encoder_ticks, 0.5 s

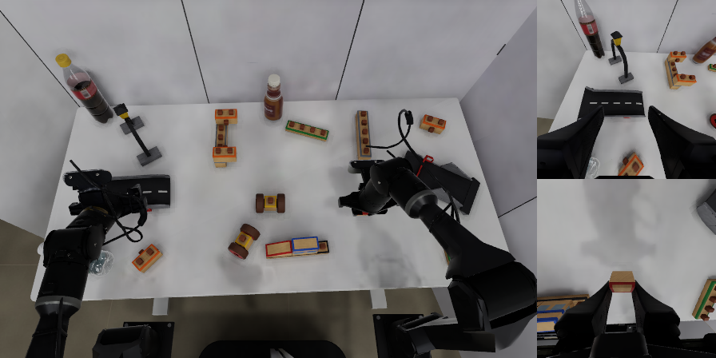R joints 16 91 -62 -2 63 17, 283 -228 65, 3 0 -100, 0 -100 0, 31. L joints 5 57 -44 2 33 -3, 300 330 182, 73 6 -69, 8 -100 -1, 68. Camera 2 13 852, 43 -1 -90, -2 -100 0
2229,3085,1347,2020,2763,2236,31,2101,2691,1546,2071,2427,2010,68

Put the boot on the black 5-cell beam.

2269,3037,1374,2016,2778,1995,19,2101,2691,1546,2071,2427,2010,68
